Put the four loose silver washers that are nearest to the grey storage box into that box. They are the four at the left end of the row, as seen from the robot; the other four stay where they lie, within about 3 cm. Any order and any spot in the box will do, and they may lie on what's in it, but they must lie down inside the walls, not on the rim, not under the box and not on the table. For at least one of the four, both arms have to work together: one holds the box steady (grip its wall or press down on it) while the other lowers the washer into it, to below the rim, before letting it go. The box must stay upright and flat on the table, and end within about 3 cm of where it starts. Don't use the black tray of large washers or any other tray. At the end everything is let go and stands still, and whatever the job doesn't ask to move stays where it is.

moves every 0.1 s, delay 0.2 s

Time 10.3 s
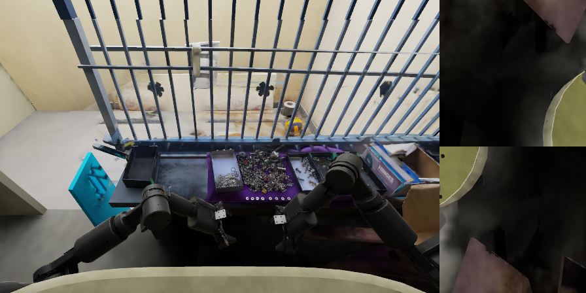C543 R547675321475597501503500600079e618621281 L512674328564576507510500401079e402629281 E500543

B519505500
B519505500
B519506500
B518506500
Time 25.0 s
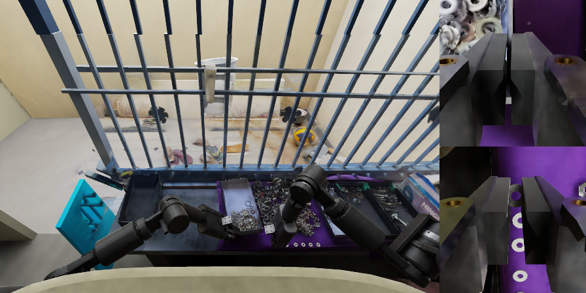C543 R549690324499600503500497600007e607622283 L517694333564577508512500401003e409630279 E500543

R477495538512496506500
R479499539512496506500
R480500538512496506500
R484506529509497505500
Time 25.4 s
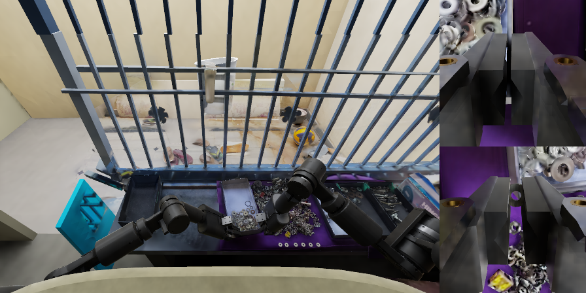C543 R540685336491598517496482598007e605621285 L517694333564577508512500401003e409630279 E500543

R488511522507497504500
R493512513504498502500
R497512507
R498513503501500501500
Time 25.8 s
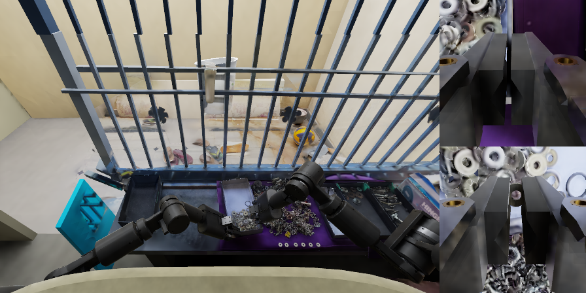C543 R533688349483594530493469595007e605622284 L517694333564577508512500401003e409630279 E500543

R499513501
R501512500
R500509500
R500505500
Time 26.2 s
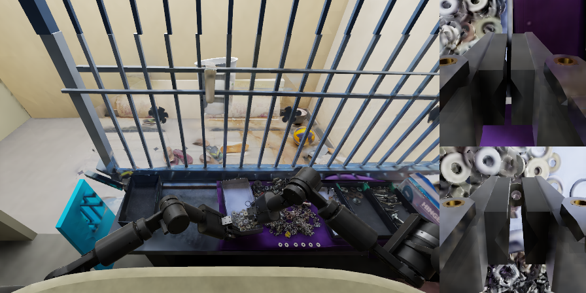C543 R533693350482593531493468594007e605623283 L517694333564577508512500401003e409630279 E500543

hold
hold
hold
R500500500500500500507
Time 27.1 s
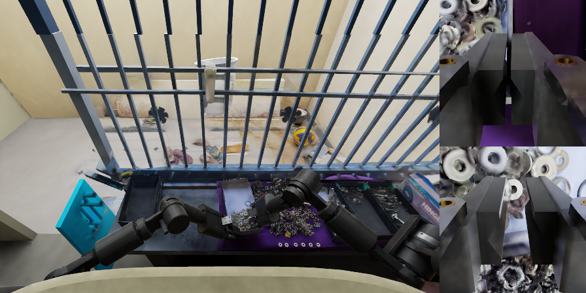C543 R533693349482594530492468594012e606623283 L517694333564577508512500401003e409630279 E500543

R529484474491504495508
R538495464486506492508
R542499461483506491506
R540501461483506492500
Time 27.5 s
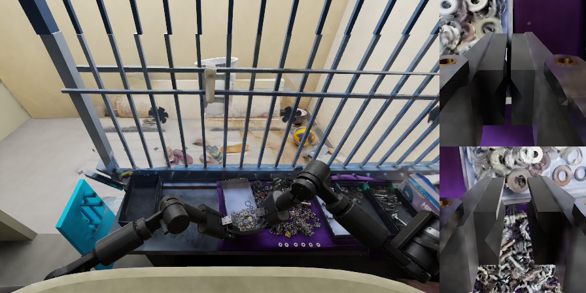C543 R544686338490598519496481598017e609620285 L517694333564577508512500401003e409630279 E500543

R533511469488505494500
R525521477493503496500
R514526487497501498500
R505526495
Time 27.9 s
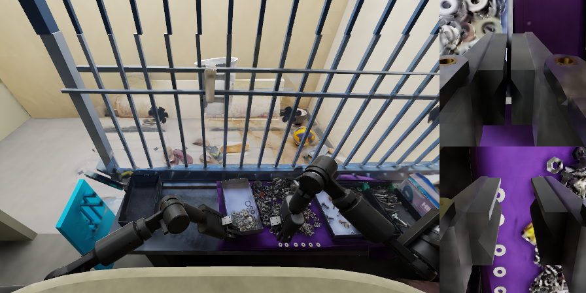C543 R557688326499600502501498600018e612620285 L517694333564577508512500401003e409630279 E500543

R502518498
R501512499
R500506500
hold
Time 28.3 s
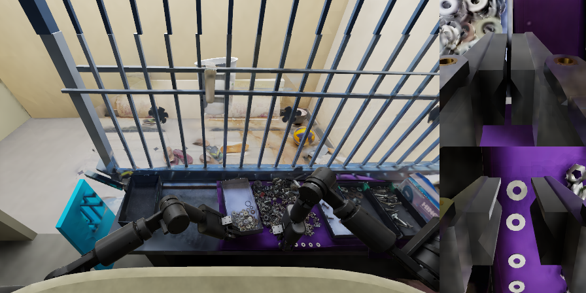C543 R559698324500600501502499600018e614622281 L517694333564577508512500401003e409630279 E500543

hold
hold
R500503499500500500496
R500506500
R501507500
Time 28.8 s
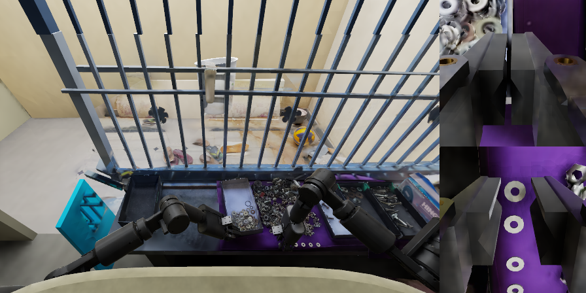C543 R559698324500600501502499600018e614622280 L517694333564577508512500401003e409630279 E500543

R501506500
R500504499
R500503499
R500503500
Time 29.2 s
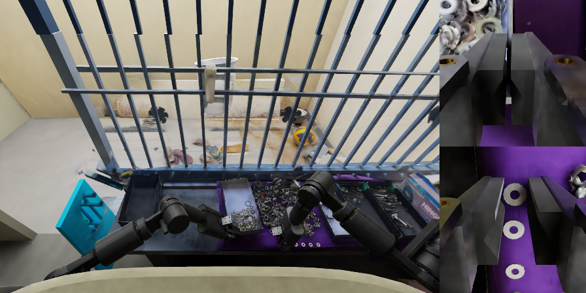C543 R560701323500600501502499600014e614623280 L517694333564577508512500401003e409630279 E500543

R500502500
R500501500500500500492
R500501500500500500492
R500500500500500500495
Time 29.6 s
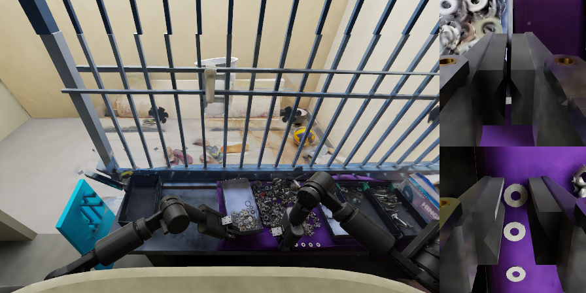C543 R560701323500600500502500600012e614623279 L517694333564577508512500401003e409630279 E500543

R502500500
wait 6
R499495499
R498489499
R490478499501500501500
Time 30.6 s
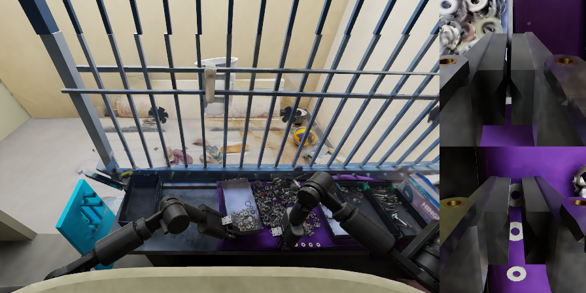C543 R560701323500600500501500600006e613623280 L517694333564577508512500401003e409630279 E500543

R482469499
R473471504504498503500
R466475510507497504500
R464486520510496506500
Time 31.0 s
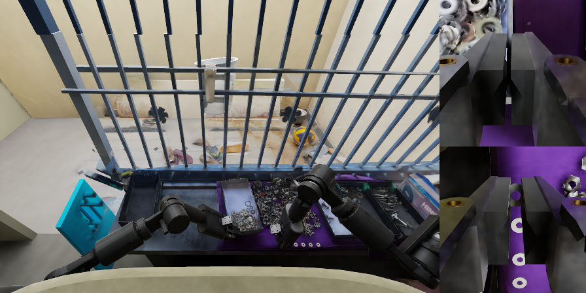C543 R555691323499600502501498600006e612622282 L517694333564577508512500401003e409630279 E500543

R465495529512495507500
R467498531512496507500
R469500530511496507500
R474505525509496506500
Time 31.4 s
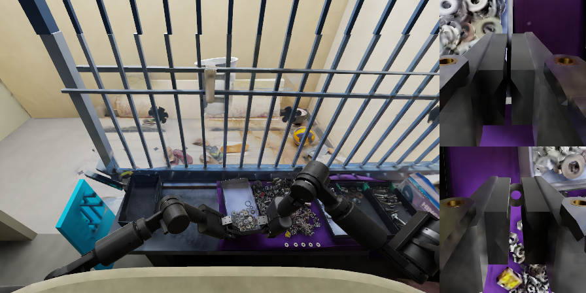C543 R540685333490598518497482598007e607621284 L517694333564577508512500401003e409630279 E500543

R480508519508498505500
R488510512505499503500
R494512506502499501500
R496513503
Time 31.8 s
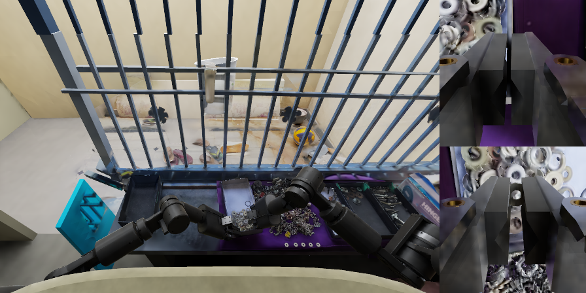C543 R530687343481594530494469595007e605623282 L517694333564577508512500401003e409630279 E500543

R497513502501499501500
R499511501
R500510500
R500505500
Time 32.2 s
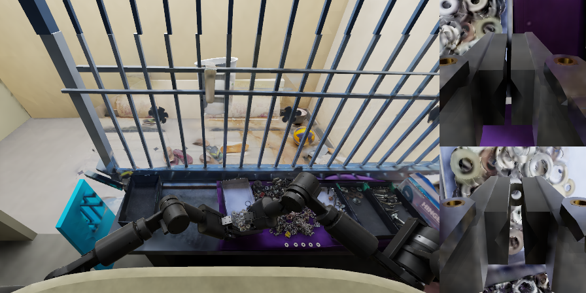C543 R528693344479593531493467594007e604624280 L517694333564577508512500401003e409630279 E500543

hold
hold
hold
R500500500500500500507
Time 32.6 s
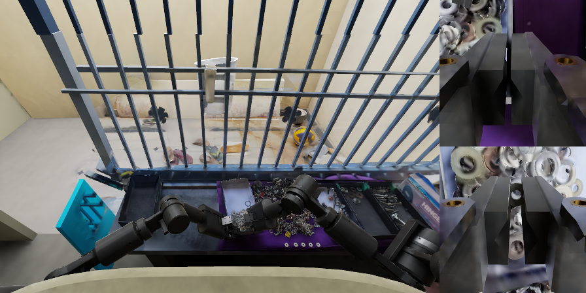C543 R528694344479593531493467594007e604625280 L517694333564577508512500401003e409630279 E500543

R500500500500500500507
R500492500500500500506
R501485499
R513480493499501499505
R526477487497502498500
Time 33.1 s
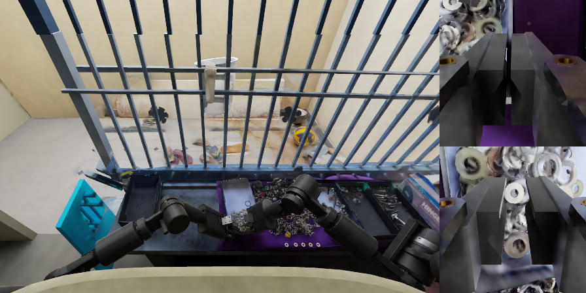C543 R528692344479593531493467594012e605624280 L517694333564577508512500401003e409630279 E500543

R541487478491504494507
R552497472485505491505
R555500471483506490500
R553499472483506490500
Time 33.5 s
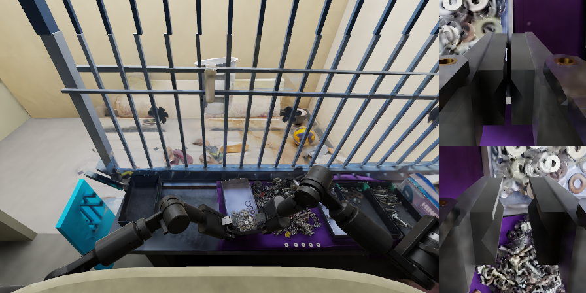C543 R544686334488597519495480598018e611621282 L517694333564577508512500401003e409630279 E500543

R545509476488505492500
R535518482493503496500
R522525488496501498500
R509529495
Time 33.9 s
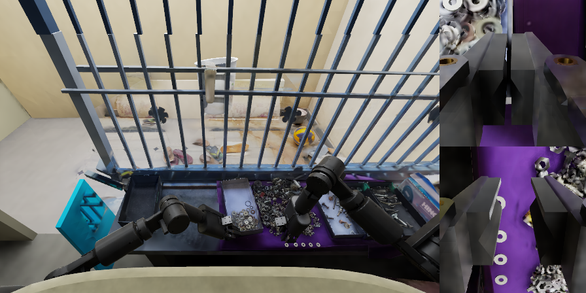C543 R563689324500600501501499600018e617619283 L517694333564577508512500401003e409630279 E500543

R502522498
R501513499
R500506500
hold
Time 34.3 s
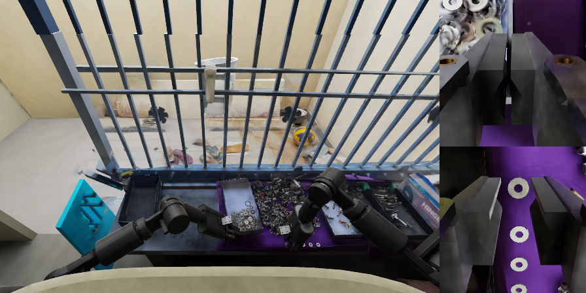C543 R566698323500600500502500600018e619621279 L517694333564577508512500401003e409630279 E500543

hold
hold
R499503500500500500496
R499507500
R499507500
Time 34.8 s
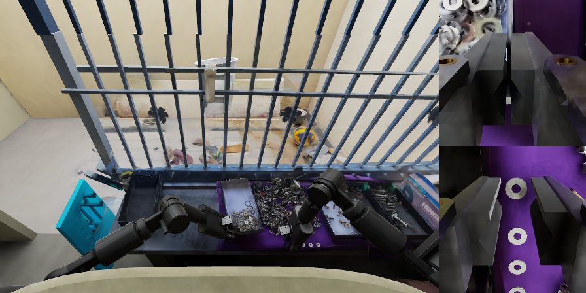C543 R566699323500600500502500600018e619621279 L517694333564577508512500401003e409630279 E500543

R499505500
R500504500
R500503500
R500502500
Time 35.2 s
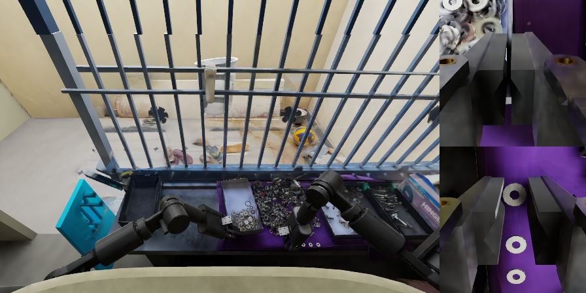C543 R566701323500600500502500600014e619622278 L517694333564577508512500401003e409630279 E500543

R500502500
R500502500501500500492
R500501500501500500492
R500502496
R500500498
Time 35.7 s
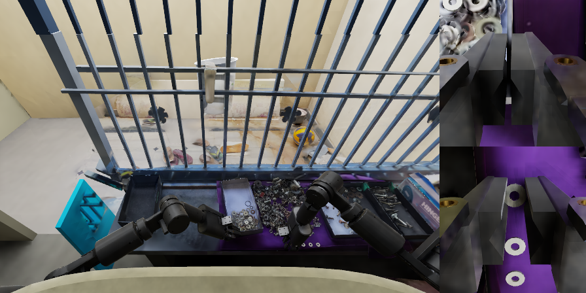C543 R566701324500600501502499600007e619622278 L517694333564577508512500401003e409630279 E500543

hold
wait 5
R500495500
R499490500
R492481499
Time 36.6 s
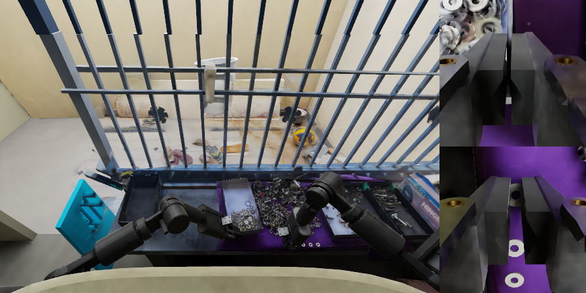C543 R565701323500600501502499600007e619622278 L517694333564577508512500401003e409630279 E500543

R486472499501500501500
R477470502503498502500
R471472504504498502500
R467482515508497504500
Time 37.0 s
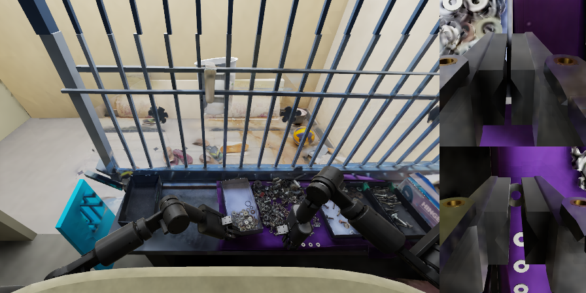C543 R560691323499600502501498600007e616621281 L517694333564577508512500401003e409630279 E500543

R467491524510496506500
R469496528511496506500
R470498529512496506500
R471501529511496506500
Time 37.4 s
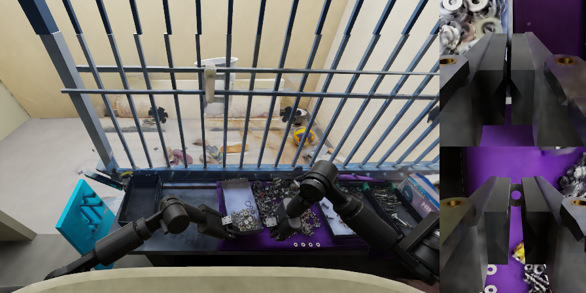C543 R547685332492598516497484599007e611621283 L517694333564577508512500401003e409630279 E500543

R473503527510496506500
R481507519507497504500
R487511512505498503500
R493512507503499502500
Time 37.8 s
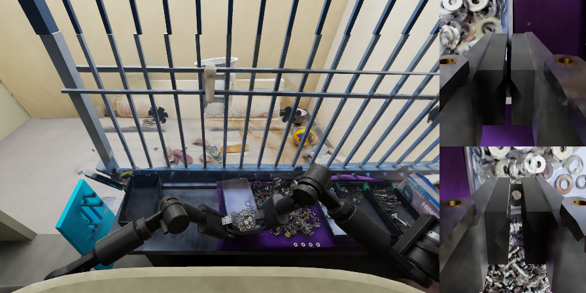C543 R536687343483594529494470595007e609622282 L517694333564577508512500401003e409630279 E500543

R496512504
R498512503
R499511502501500500500
R499510501
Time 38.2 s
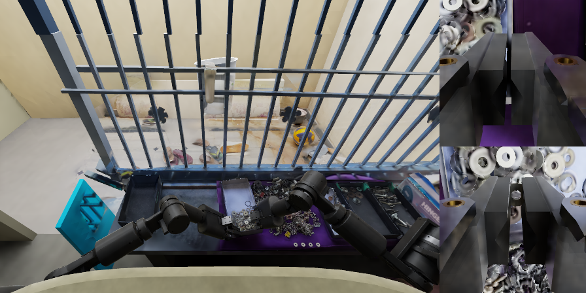C543 R534692345481593531494467594007e608624280 L517694333564577508512500401003e409630279 E500543

R500509500
R500504500
hold
hold
